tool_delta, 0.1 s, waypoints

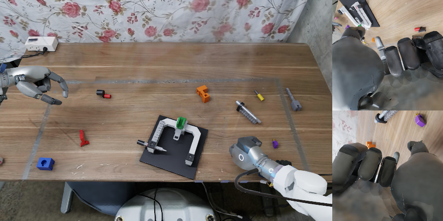R 280 784 354, 40 61 69, 82 10 -56, 24, tips -50 -137 238, -49 -171 238, -18 -133 140, 0 -134 138, 15 -145 126. L -325 611 442, 59 73 -36, 14 35 93, 26, tips -61 146 218, -61 181 219, -27 150 121, -12 153 121, 8 162 108. Camera 866, 0 84 55, 100 0 0

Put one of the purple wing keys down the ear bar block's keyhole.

R492510507500503501499l500500500 L502500502501501499502t500501500i500499500r500500500
